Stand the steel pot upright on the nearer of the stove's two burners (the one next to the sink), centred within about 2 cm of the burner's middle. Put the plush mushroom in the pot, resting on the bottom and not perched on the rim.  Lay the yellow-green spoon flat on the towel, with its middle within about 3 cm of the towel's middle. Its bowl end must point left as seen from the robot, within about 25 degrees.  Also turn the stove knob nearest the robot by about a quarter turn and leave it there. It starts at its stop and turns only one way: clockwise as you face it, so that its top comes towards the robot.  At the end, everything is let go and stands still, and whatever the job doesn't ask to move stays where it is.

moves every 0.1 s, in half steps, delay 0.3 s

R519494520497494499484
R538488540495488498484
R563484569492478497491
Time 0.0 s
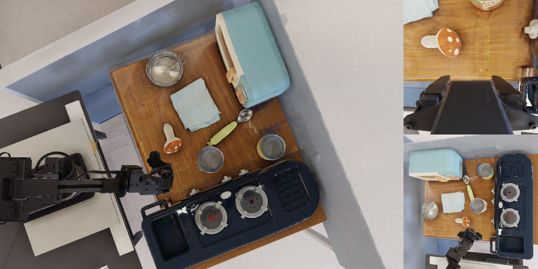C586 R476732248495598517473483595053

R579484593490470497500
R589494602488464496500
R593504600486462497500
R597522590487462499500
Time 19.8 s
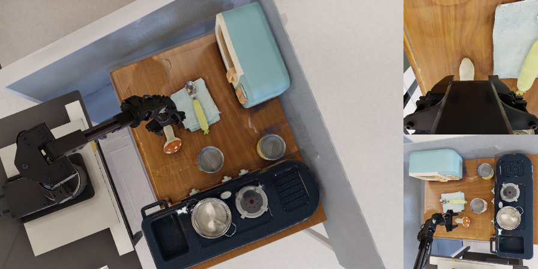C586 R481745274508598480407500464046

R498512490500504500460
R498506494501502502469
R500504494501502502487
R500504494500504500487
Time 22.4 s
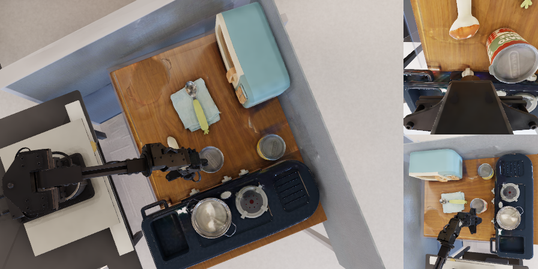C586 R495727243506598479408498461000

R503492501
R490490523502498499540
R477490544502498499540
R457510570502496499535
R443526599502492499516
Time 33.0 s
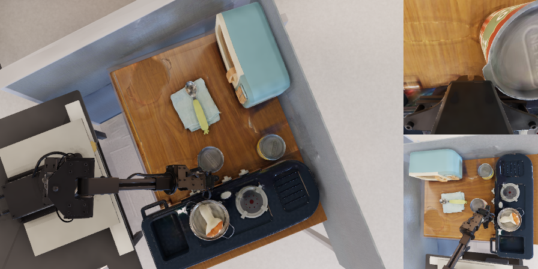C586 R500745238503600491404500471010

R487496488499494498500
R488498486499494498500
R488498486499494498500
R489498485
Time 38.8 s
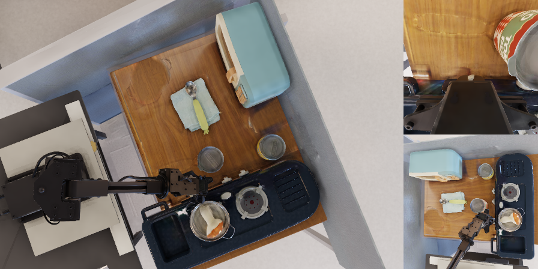C586 R497742235502600491408498462010

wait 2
R497506499
R494510500
R491512499501504502500
R491512499
R488514498
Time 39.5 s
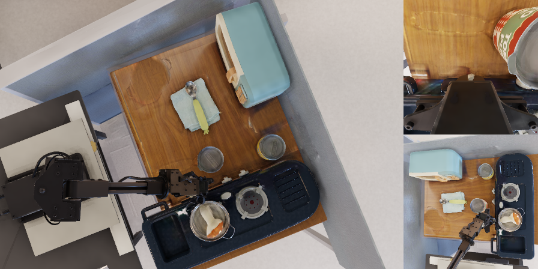C586 R498742235504600491408500462010

R490514497
R488510496500498500500
R485508495
R481510495
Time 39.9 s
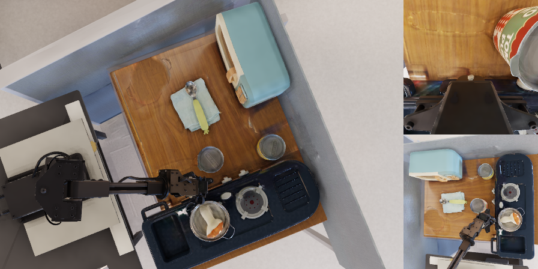C586 R498743235505599491408501462010

R478514494
R480518493500500506500
R478524494499500509500
R478524494499502509500
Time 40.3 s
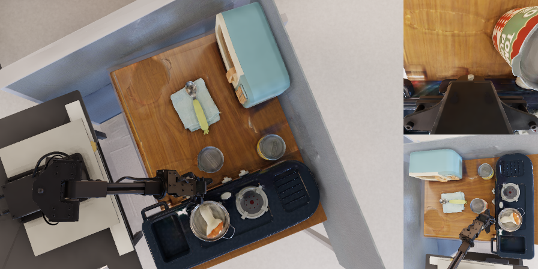C586 R497743235508599491408504461010

R477524497501504508500
R479524496501504508500
R478524494499504509500
R478524494499504509500
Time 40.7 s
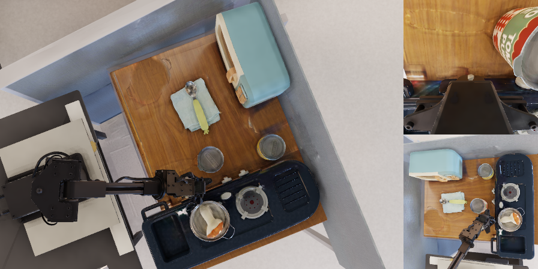C586 R497743235509599491408505461010

R478524494500502511500
R479524496500502511500
R500500500500500500500
hold
R493508499
R493508499
R496498500502504510500
R497488499504506516500
R500494511502504510500
R508500525
R505502522
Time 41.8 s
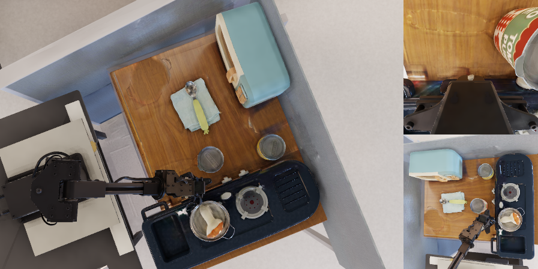C586 R496744235503600492407499462010

R503500512
R499500509
R499500507
R500498506
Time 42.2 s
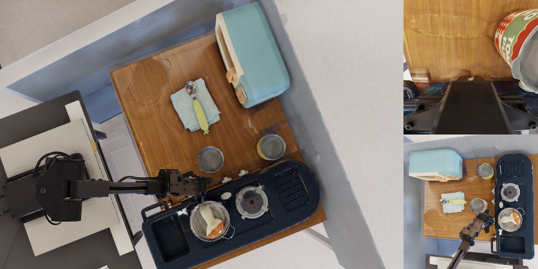C586 R496744236502600492407499463010

R500498506
hold
hold
hold
hold
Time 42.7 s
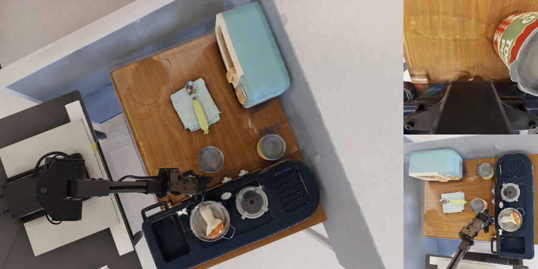C586 R497743236503600492407499463010

hold
R497504497499500498500
R495510493
R492512492
R500504489
R504502488499500498500
R503502490
R501502493
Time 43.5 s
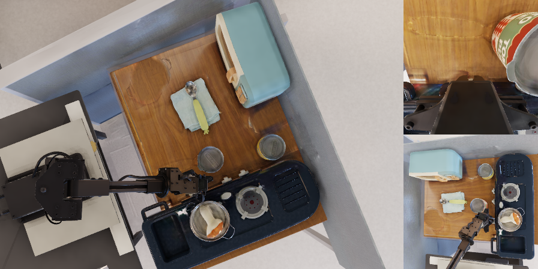C586 R497743236504600492407500463010

R500504494
R500504494
R500502494
R500502496
R500502496
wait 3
R497504497500496500500
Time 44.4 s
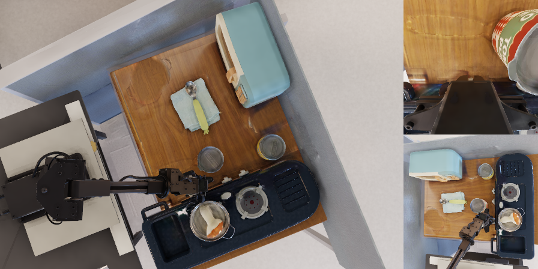C586 R497744236504600492407501463010

R493508499501492502500
R492504497500494500500
R491500493500496500500
R489500494
R489502494
R486508493499504503500
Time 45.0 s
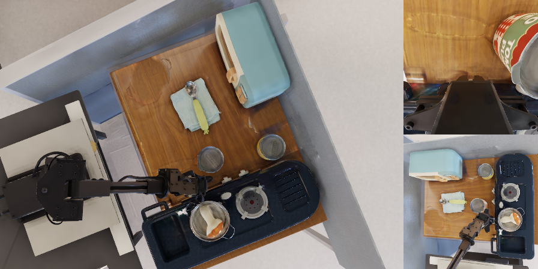C586 R497745236505600492409501458010

R484510492499506503500
R486510493
R488510492499504503500
R487510495500504504500
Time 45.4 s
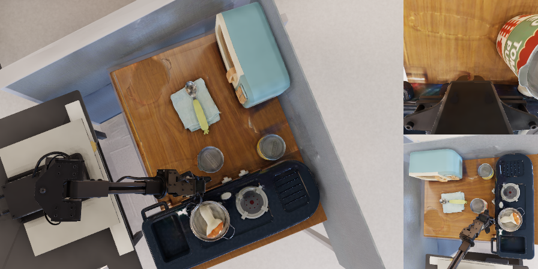C586 R496745236506600492409502458010

R489512494
R487514495
R486512493
R486512493
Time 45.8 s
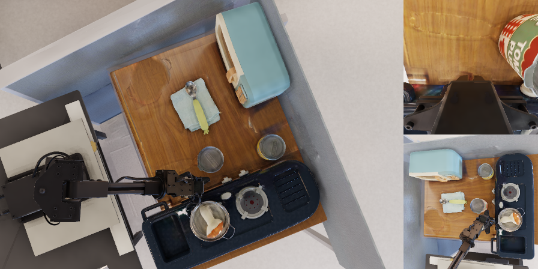C586 R496745235506600492409502459010

R489512494
R489512494
R487512495500504504500
R487512495
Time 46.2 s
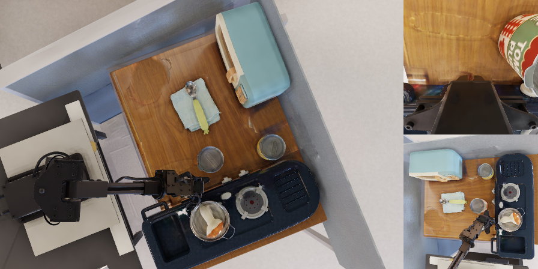C586 R496745235507599492409503459010

R487512495
R487512495498502505500
R488512492
R487486501
R484462509
R476424525
R473394544
R473398561500498496540
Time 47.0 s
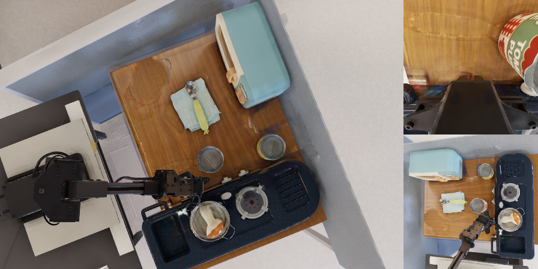C586 R494745235504600492408500460010

R471416572500496496540
R476442562501494497532
R481462549501494497514
R488480529500496500505
